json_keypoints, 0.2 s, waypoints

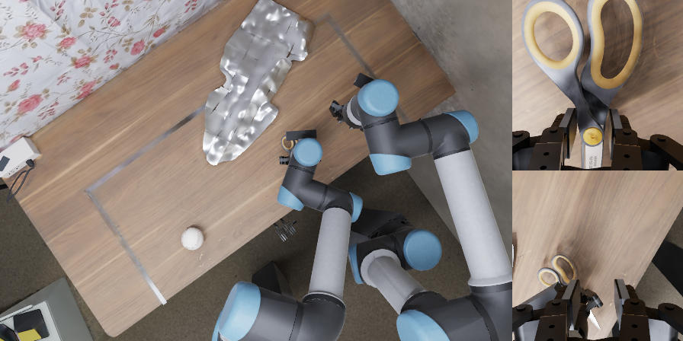R 426 -275 313, 1 0 -100, -90 -44 -1, 28. L 421 -136 51, -1 0 -100, -54 -84 0, 24. Camera 412 47 1429, 5 -4 -100, -59 -81 0
{"right": {"points": [425.1, -274.9, 432.6, 447.3, -264.3, 312.7, 404.6, -285.3, 312.4]}, "left": {"points": [421.8, -136.3, 171.5, 409.1, -154.6, 51.5, 433.0, -117.2, 51.5]}}

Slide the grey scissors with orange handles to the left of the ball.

{"right": {"points": [425.2, -274.6, 432.8, 447.5, -264.2, 312.9, 404.4, -285.4, 312.6]}, "left": {"points": [422.9, -136.7, 192.7, 417.2, -145.5, 72.7, 428.0, -128.6, 72.7]}}
